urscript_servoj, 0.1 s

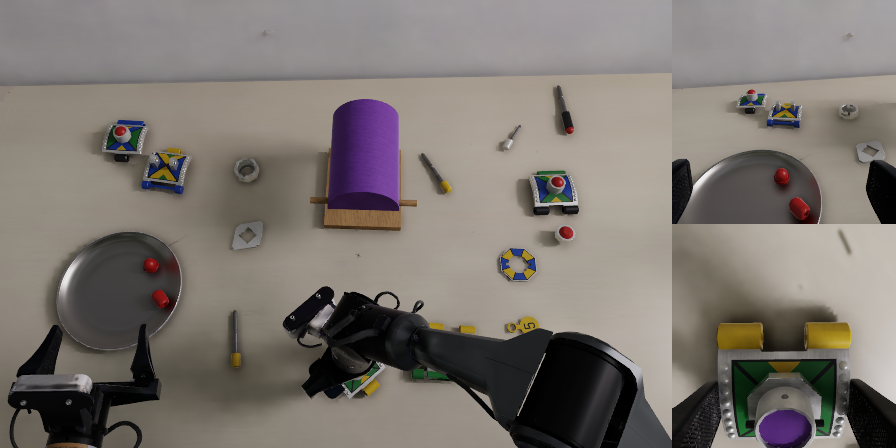R joints 53 114 -65 -1 46 20, 179 -1 30, 1 1 -100, 64 -77 0, 72. L joints 1 -1 2 7 18 -1, 177 313 188, 97 6 -21, 4 -99 -10, 100. Camera 10 -1 872, 43 3 -90, 1 -100 -3
servoj([0.9194, 1.9865, -1.1339, -0.0136, 0.7982, 0.3522]) # right
rq_move(71) # right
servoj([0.0135, -0.0140, 0.0307, 0.1145, 0.3083, -0.0237]) # left
rq_move(0) # left

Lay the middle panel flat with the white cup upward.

servoj([0.9174, 1.9108, -1.1821, -0.0085, 0.9297, 0.3503]) # right
rq_move(175) # right
